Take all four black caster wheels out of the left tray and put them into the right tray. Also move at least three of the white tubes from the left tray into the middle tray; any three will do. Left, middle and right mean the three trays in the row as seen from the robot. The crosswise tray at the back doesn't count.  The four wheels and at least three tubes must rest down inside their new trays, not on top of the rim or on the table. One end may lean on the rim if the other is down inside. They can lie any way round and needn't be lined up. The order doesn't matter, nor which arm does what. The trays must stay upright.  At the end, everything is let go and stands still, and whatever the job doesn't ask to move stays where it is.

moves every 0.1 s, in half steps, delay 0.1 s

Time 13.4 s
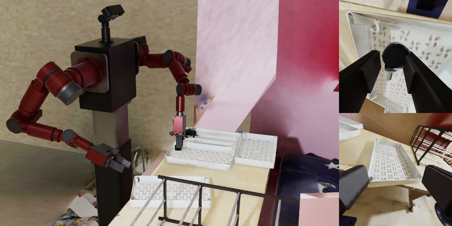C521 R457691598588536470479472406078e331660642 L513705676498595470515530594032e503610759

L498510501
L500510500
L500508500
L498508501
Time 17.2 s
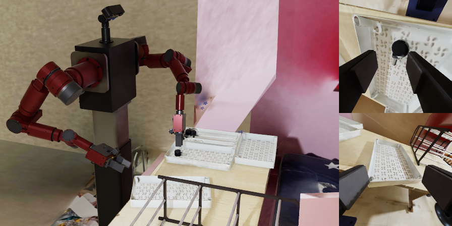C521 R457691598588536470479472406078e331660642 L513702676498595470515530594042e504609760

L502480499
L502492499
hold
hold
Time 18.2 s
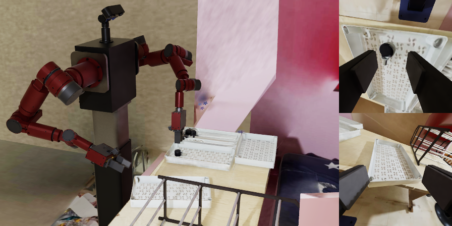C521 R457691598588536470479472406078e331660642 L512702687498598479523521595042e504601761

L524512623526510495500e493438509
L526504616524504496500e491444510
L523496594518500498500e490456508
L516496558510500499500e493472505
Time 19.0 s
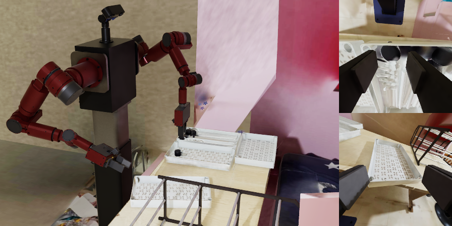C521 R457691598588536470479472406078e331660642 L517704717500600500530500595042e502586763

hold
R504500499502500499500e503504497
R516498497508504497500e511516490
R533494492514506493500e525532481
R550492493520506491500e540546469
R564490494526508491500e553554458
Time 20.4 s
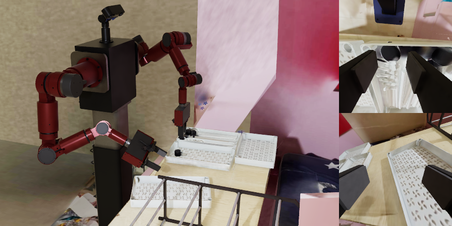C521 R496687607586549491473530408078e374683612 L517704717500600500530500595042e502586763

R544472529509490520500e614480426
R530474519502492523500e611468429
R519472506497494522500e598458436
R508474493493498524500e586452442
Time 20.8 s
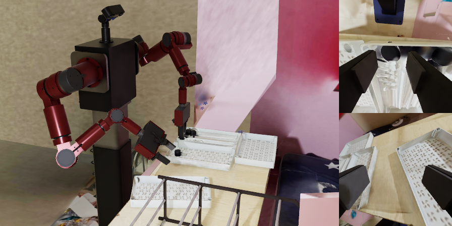C521 R503684613576565500474532409078e397679597 L517704717500600500530500595042e502586763

R501476485490500520500e574450451
R497476480489502517500e556454459
R493480479490502514500e544460468
R496482482493502509500e530470477
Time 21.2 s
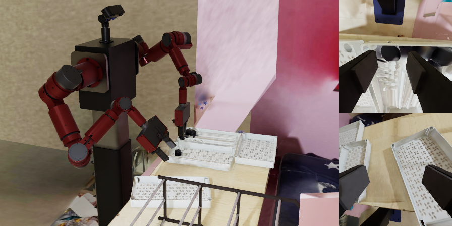C521 R502680610564576496469521407078e412669587 L517704717500600500530500595042e502586763

R498488488496502506500e519482487
R501494496e507492495
hold
hold
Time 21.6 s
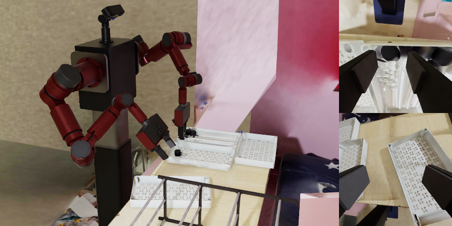C521 R501678608561579493467517407078e416666584 L517704717500600500530500595042e502586763

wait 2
R505506509501500502500e506500506
R518522532505500509500e526502520
R532538565512498515500e548502540
R542548600513496519500e564500560
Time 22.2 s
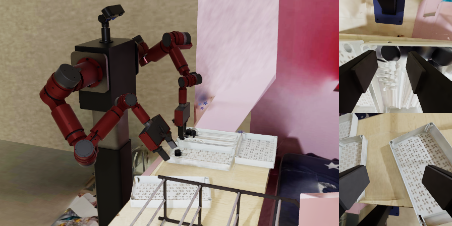C521 R504682613557582495466519408078e420666588 L517704717500600500530500595042e502586763

R543554627512494523500e576494577
R538550644512492528500e581486592
R529542653508492529500e581478603
R519534655505492526500e572470606
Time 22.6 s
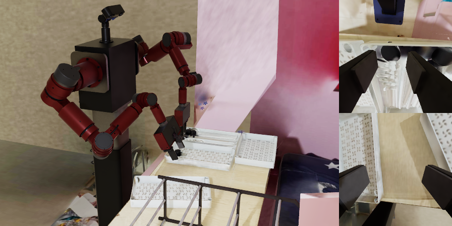C521 R512694640540592505466520408078e435664604 L517704717500600500530500595042e502586763

R507524646500492523500e560464604
R497514628496494518500e547462598
R491504607495496515500e532466584
R491502575495496510500e521472565
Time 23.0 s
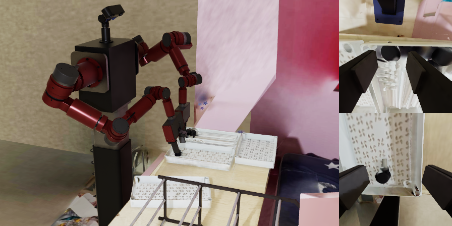C521 R513699668524597505466513407078e447657625 L517704717500600500530500595042e502586763

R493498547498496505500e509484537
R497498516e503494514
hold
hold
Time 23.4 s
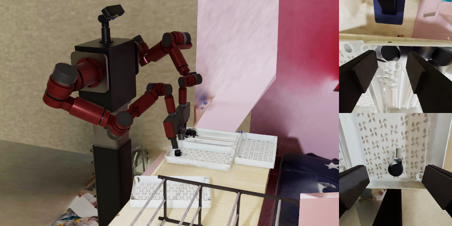C521 R511699676520598504467510406078e450653633 L517704717500600500530500595042e502586763

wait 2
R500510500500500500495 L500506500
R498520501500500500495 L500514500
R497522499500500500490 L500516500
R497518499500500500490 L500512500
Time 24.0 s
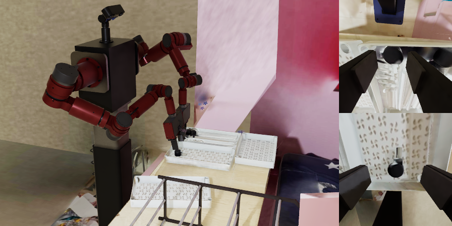C521 R511702676520598504467511406070e449654633 L518705717500600500530500596042e502587763

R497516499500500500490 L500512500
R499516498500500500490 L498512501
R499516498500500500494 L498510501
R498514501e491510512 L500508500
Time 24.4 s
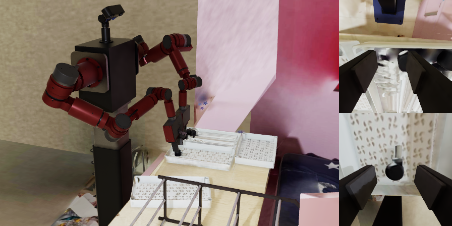C521 R511705676520598504467511406054e448656632 L518708716500600500530500596042e502589762

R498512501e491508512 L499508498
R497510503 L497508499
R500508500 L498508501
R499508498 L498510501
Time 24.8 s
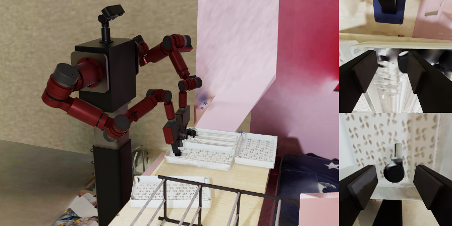C521 R511707676520598504467511406053e446658633 L518709716500600500530500596042e502590762

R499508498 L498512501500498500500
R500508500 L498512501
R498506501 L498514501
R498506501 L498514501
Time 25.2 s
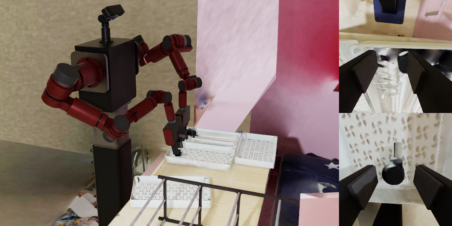C521 R511709676520598504467511406053e446658633 L518708716500600500529500596042e502589762

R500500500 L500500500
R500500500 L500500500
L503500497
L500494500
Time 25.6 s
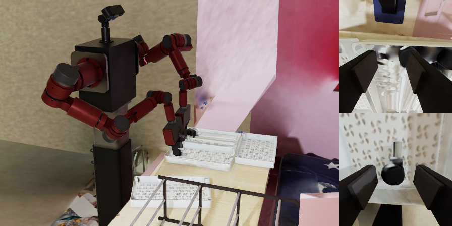C521 R511709676520598504467511406053e446658634 L518707716500600500529500596042e502589762

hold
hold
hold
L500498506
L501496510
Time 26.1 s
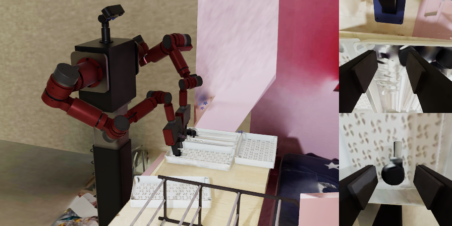C521 R511709676520598504467511406053e446658634 L518707717500600500529500596042e502588763

L503496509
L503496509
L503496509
L505496509499498498500
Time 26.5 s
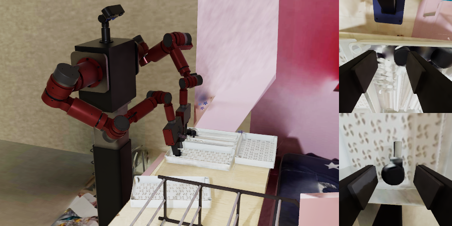C521 R511709676520598504467511406053e446658634 L519706719500600500529500596042e503587764

L503496508
L502496506
L502498506
L502498506
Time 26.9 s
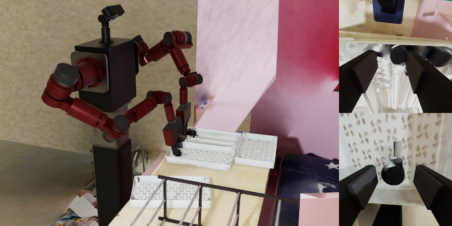C521 R511709676520598504467511406053e446658634 L519705720501600500528500596042e503585765

L502498506
L501498504
L501498504
L501498504
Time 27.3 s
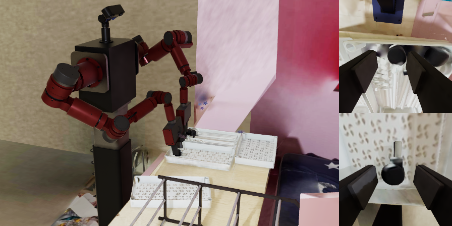C521 R511709676520598504467511406053e446658634 L520705721501600500528500596042e504584766

L501498504
L501498504
L501498504
L501498504
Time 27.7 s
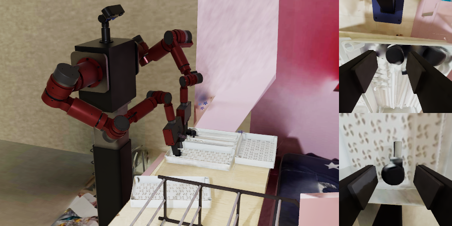C521 R511709676520598504467511406053e446658634 L520704722501600500528500596042e504584766

L502498506
L504498505
hold
hold
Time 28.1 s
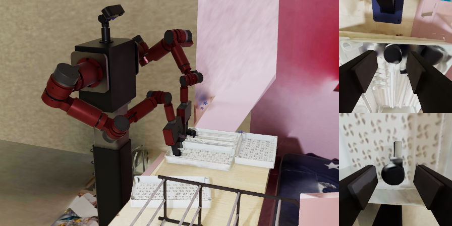C521 R511709676520598504467511406053e446658634 L520704723501600500528500596042e504583767

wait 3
L500500500500500500508
L500500500500500500508
hold
hold
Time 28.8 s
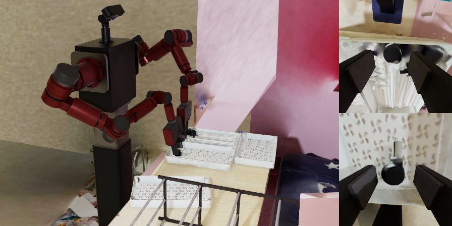C521 R511709676520598504467511406053e446658634 L520704723501600500528500596050e504583767

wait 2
L501506502500502500500
L503512501500506500500
R499500498 L503514501500506500500
L503512501500506500500
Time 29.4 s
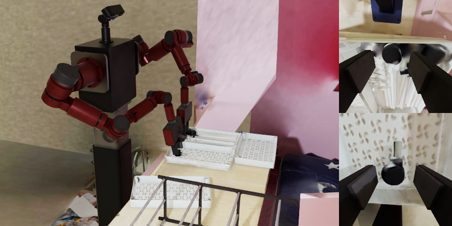C521 R511709676520598504467511406053e446658634 L521705723501600500531500595050e505584767

R499502498 L501510502
R500504500 L500510500
R500504500 L500510500
R499504498 L498508501
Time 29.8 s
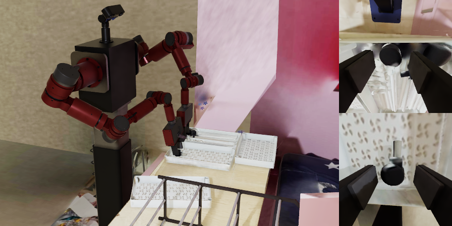C521 R511710676520598504467511406053e446659633 L521708723501600500533500595050e506586767

L498508501
R500502500 L500508500
R500504500 L500506500
L498506501
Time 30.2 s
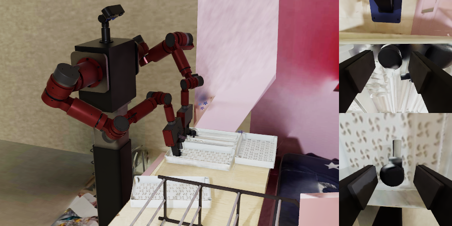C521 R511710676520598504467511406053e445659633 L521709724501600500533500595050e506587766

R500502500 L497506499
R502502499 L497504499
R502502499 L500504500
R500502500 L500506500
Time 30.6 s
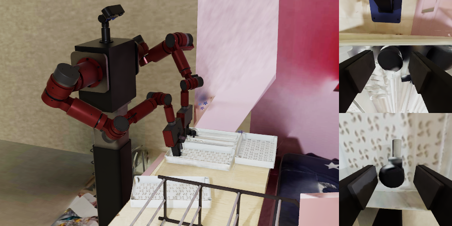C521 R511711676520598504467511406053e445659633 L521710723501600500533500595050e506588766

L500506500
R500502500 L500506500
R500502500 L498506501
R499502498 L498506501
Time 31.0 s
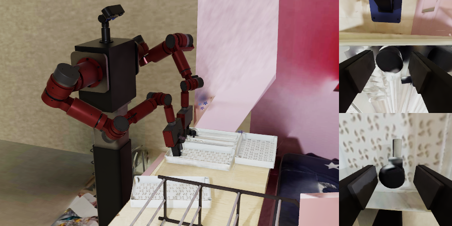C521 R511711676520598504467511406053e445659634 L521711723501600500533500595050e506589766

R499504498 L498504501
L500502500
hold
hold
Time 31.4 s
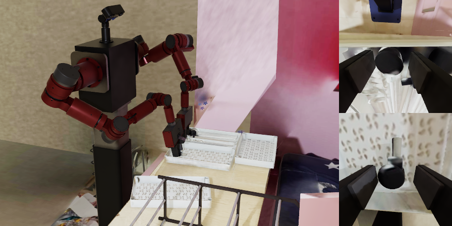C521 R511712676520598504467511406053e445659633 L521712723501600500533500595050e506589766

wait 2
R500500500500500500495 L499502498500500500495
R500500500500500500495 L499502498500500500495
R500500500500500500490 L498500501501500502490
R500500500500500500490 L498500501500500500490
R500500500500500500490 L500500500500498500490
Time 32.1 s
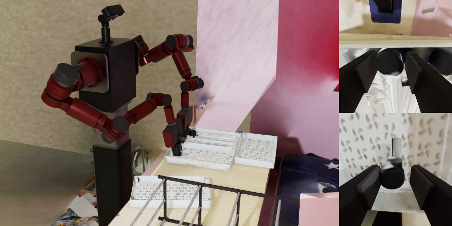C521 R511712676520598504467511406040e445659633 L521712723501600500533500594038e506589766

R500500500500500500490 L500498500500498500490
R500500500500500500490 L502500499500500500490
R500500500500500500495 L500500500500500500495
R500500500500500500495 L500500500500500500495
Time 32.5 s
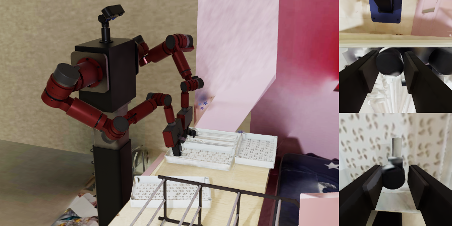C521 R511712676520598504467511406035e445659633 L521712723501600500532500595033e506589766

R500488500500500500495 L500488500500500500495
R500476500500500500505 L500476500500500500505
R503470501 L500472500
R503470501 L502472499
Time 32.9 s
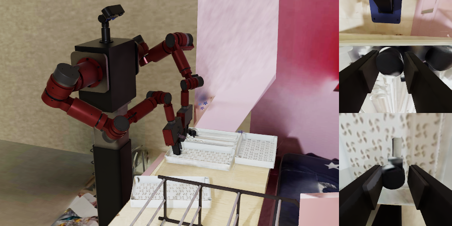C521 R511709676520598504467510406035e446658633 L521709724501600500532500595033e506587766

R501472502 L502470499
R501472502 L502470499
R501470502 L501472497
R501470502 L499472498
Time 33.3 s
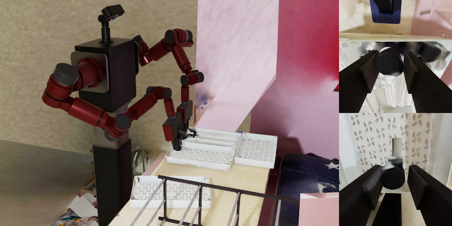C521 R511703676520598504467510406035e448656633 L521703724501600500532500595033e505583768

R503480501 L500480500
R503492501 L502492499
hold
hold
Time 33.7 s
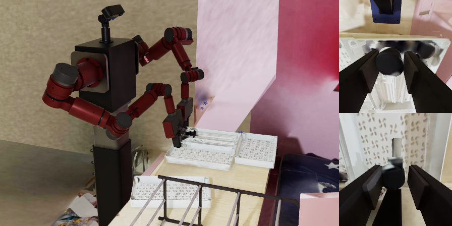C521 R511700676520598504467511406035e448655632 L521700724501600500532500595033e504580769

hold
R502502482501504502500e499504492
R508506427503510503500e491514463
R513510357503516503500e481528428
R507514298503526503500e466536404
R488514256503532503500e450538388
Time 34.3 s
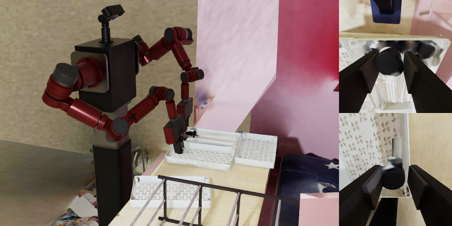C521 R513701654519598504459512410035e445659623 L521700724501600500532500595033e504580769

R463508233501534502500e438534384
R440498235497536499500e430528391
R427492263495534498500e429520406
R426490316495528498500e439512430
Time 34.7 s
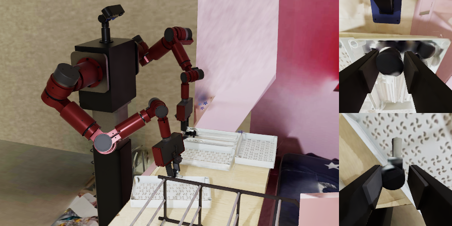C521 R504701599519598499438511422035e433665601 L521700723501600500532500595033e504580769

R451492390496516499500e463506460
R479496459e486502484
R495498493
hold
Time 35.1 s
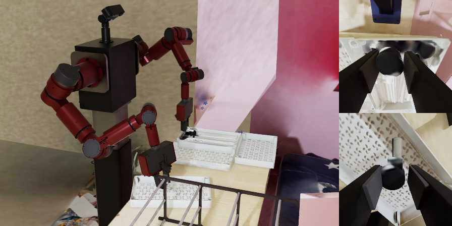C521 R495699580519598495430510429035e426666592 L521700723501600500532500595033e504581769

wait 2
L499502490498504501500e502504499
L494506464496514499500e504520492
L484510431494526496500e502540482
L476512407492532496500e500556475
